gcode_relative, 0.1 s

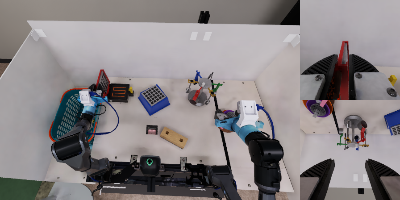R 208 -285 483, 78 -2 -63, 1 100 -2, 63. L 421 363 342, 100 -1 -7, -1 -100 8, 19. Camera -89 29 1077, 50 3 -86, 4 -100 -1

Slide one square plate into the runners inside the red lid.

T1 G91 G1 X0.0 Y0.0 Z0.0 A0.0 B0.0 C0.0 S64.0
T2 G91 G1 X0.9 Y-0.3 Z0.5 A0.0 B0.0 C0.0 S20.4
